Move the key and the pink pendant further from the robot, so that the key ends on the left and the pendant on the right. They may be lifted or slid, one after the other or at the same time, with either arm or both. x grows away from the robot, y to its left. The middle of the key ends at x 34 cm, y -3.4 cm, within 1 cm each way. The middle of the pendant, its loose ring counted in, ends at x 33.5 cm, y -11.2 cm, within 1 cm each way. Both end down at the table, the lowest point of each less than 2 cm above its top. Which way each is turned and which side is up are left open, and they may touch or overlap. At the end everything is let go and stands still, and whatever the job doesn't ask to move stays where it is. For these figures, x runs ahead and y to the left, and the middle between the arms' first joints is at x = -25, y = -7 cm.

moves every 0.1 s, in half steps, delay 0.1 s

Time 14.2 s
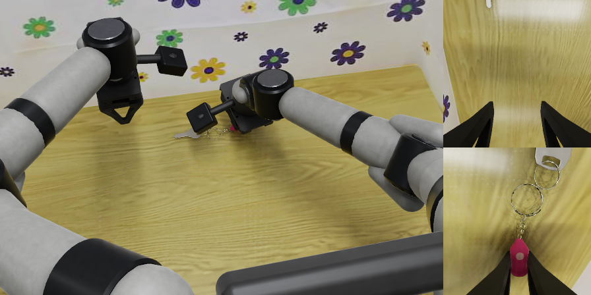C555 R509763446493598520459479589015e565681369 L459721422500600501524501403044e437651338

R500500502500500500514
R500500502500500500511
R500500500500500500509
hold
hold
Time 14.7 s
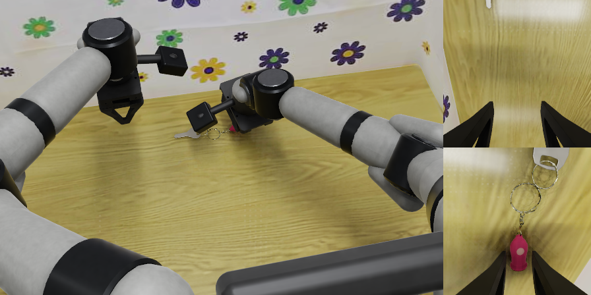C555 R509762446493598520459479589025e565681369 L459721422500600501524501403044e437651338

hold
R503484496500500500514
R506466491500500500514
R515440485500500498508
R526426481
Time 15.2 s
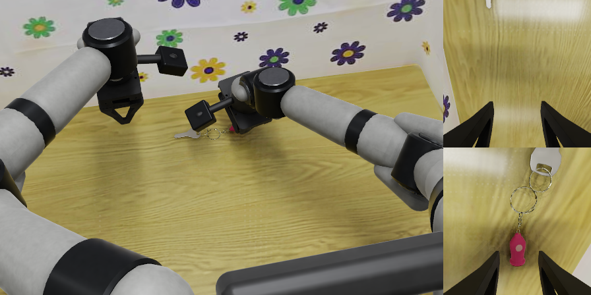C555 R509756444491597521459478588038e569679369 L459721422500600501524501403044e437651338

R530420482
R530422482
R521454488
R515486495
R510506492
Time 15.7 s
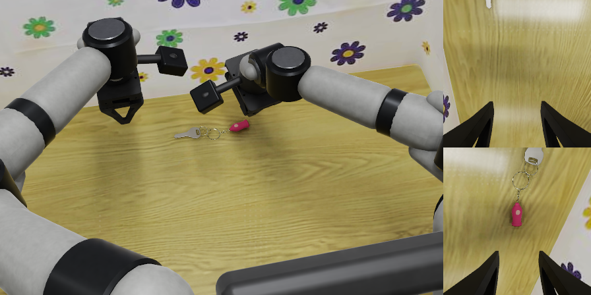C555 R511741442491597522458476588038e578672369 L459721422500600501524501403044e437651338

R510508492495504497500
R510506492495504497500
R506504493
R503504496
hold
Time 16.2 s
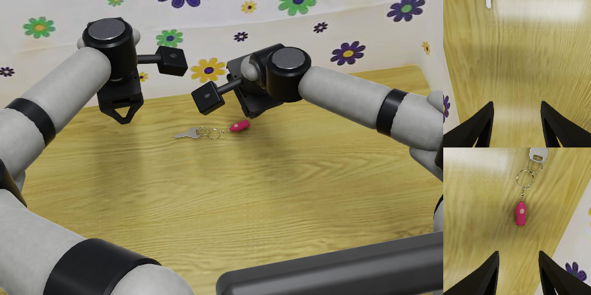C555 R512742441492598521459478589038e578672369 L459721422500600501524501403044e437651338

hold
hold
hold
hold
hold
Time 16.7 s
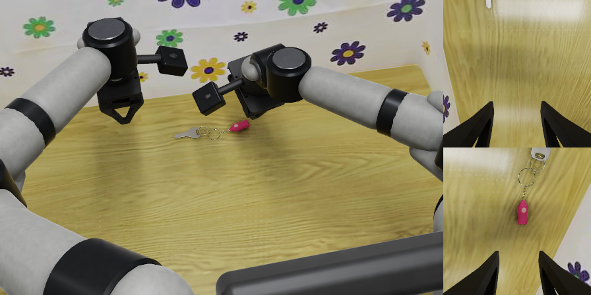C555 R513742441493598520459479589038e578672369 L459721422500600501524501403044e437651338

hold
hold
hold
hold
hold
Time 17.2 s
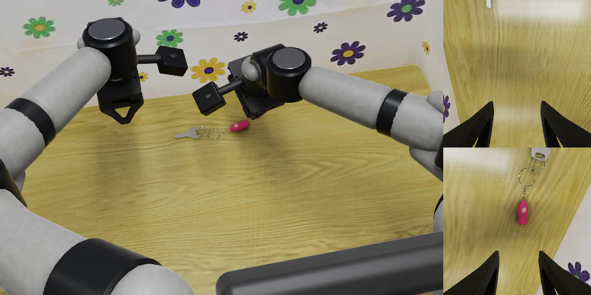C555 R513742441493598520459479589038e578672369 L459721422500600501524501403044e437651338

hold
hold
hold
hold
hold
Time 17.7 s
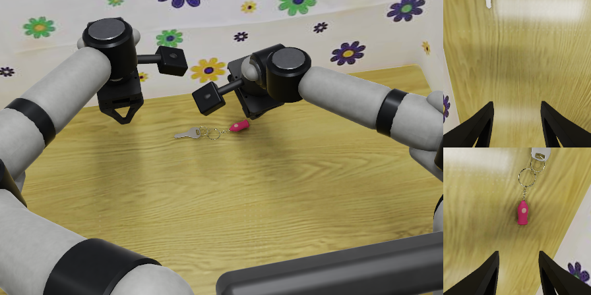C555 R513742441493598520459479589038e578672369 L459721422500600501524501403044e437651338

done
